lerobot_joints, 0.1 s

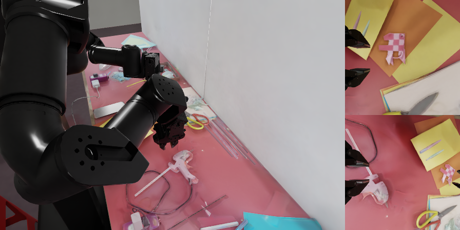R joints 21 -63 25 -139 10 47 52, 233 -210 150, 4 34 -94, 100 -8 1, 23. L joints 1 27 -41 -111 120 -15 90, 276 84 97, -10 -18 -98, 86 -52 1, 38. Camera 55 -726 709, 28 73 -62, 93 -37 -1
{"right_j1.pos": 20.8, "right_j2.pos": -62.7, "right_j3.pos": 24.7, "right_j4.pos": -138.5, "right_j5.pos": 10.5, "right_j6.pos": 47.3, "right_j7.pos": 52.3, "right_grip.pos": 21, "left_j1.pos": 0.9, "left_j2.pos": 26.8, "left_j3.pos": -41.3, "left_j4.pos": -111.3, "left_j5.pos": 120.4, "left_j6.pos": -14.8, "left_j7.pos": 89.7, "left_grip.pos": 36}

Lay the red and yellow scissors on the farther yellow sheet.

{"right_j1.pos": 20.8, "right_j2.pos": -62.7, "right_j3.pos": 24.7, "right_j4.pos": -138.5, "right_j5.pos": 10.5, "right_j6.pos": 47.3, "right_j7.pos": 52.3, "right_grip.pos": 21, "left_j1.pos": -5.7, "left_j2.pos": 18.5, "left_j3.pos": -39.5, "left_j4.pos": -102.0, "left_j5.pos": 120.9, "left_j6.pos": -26.1, "left_j7.pos": 87.6, "left_grip.pos": 36}
